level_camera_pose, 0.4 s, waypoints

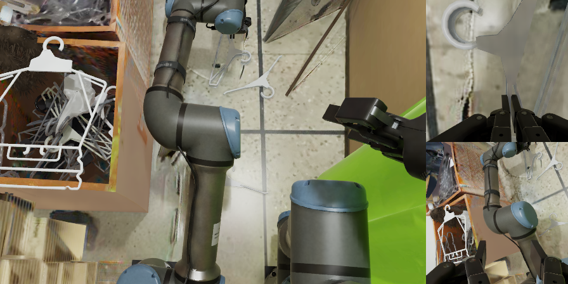R 164 470 174, -46 75 48, 74 62 -26, 50. L 44 1179 778, 0 100 0, -100 0 -1, 5. Camera 1211, -2 95 30, 100 2 0
R541618293454575548574562474050 L511795445500600500400500499005

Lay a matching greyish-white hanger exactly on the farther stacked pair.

L511796444500600500400500499018
